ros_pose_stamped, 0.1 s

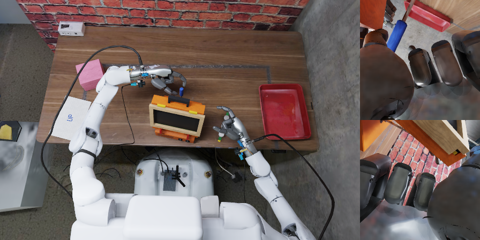R 396 -189 227, 23 96 17, -95 18 26, 94, tips -33 -105 249, -34 -216 249, -3 -137 150, 18 -140 143, 34 -152 127. L 522 -21 269, -56 -69 -47, 78 -63 0, 42, tips -48 141 239, -48 192 239, -19 146 142, 0 150 132, 19 159 122. Camera 29 -29 1306, 32 0 -95, 3 -100 1
right_pose: {position: {x: 0.3964, y: -0.1894, z: 0.2266}, orientation: {x: -0.330, y: 0.555, z: 0.549, w: 0.530}}
right_gripper: {position: 0.0940}
right_thumb: {thumb_x: -0.0330, thumb_y: -0.1046, thumb_z: 0.2491}
right_index: {index_x: -0.0341, index_y: -0.2163, index_z: 0.2491}
right_middle: {middle_x: -0.0034, middle_y: -0.1371, middle_z: 0.1499}
right_ring: {ring_x: 0.0182, ring_y: -0.1401, ring_z: 0.1428}
right_little: {little_x: 0.0341, little_y: -0.1518, little_z: 0.1268}
left_pose: {position: {x: 0.5221, y: -0.0209, z: 0.2689}, orientation: {x: 0.774, y: 0.369, z: -0.464, w: 0.221}}
left_gripper: {position: 0.0421}
left_thumb: {thumb_x: -0.0478, thumb_y: 0.1410, thumb_z: 0.2389}
left_index: {index_x: -0.0481, index_y: 0.1920, index_z: 0.2388}
left_middle: {middle_x: -0.0190, middle_y: 0.1456, middle_z: 0.1418}
left_ring: {ring_x: -0.0002, ring_y: 0.1505, ring_z: 0.1316}
left_little: {little_x: 0.0190, little_y: 0.1588, little_z: 0.1221}

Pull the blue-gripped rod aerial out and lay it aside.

right_pose: {position: {x: 0.3967, y: -0.1893, z: 0.2268}, orientation: {x: -0.330, y: 0.555, z: 0.550, w: 0.530}}
left_pose: {position: {x: 0.5114, y: -0.0308, z: 0.2667}, orientation: {x: 0.774, y: 0.368, z: -0.465, w: 0.220}}
left_gripper: {position: 0.0420}
